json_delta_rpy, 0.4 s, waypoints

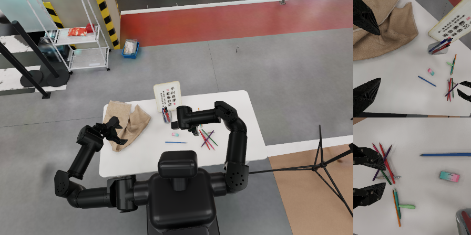R 448 -168 110, 16 -30 -94, 98 -7 19, 32. L 445 312 169, 22 -53 -82, -93 -38 0, 95. Camera -156 10 1437, 48 -3 -88, -11 -99 -2

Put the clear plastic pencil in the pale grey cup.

{"right": {"position": {"x": 3.1, "y": -3.2, "z": -9.2}, "rotation": {"roll": -4.5, "pitch": 1.2, "yaw": 1.4}, "grip": 0.34}, "left": {"position": {"x": 0.1, "y": -0.1, "z": 0.1}}}
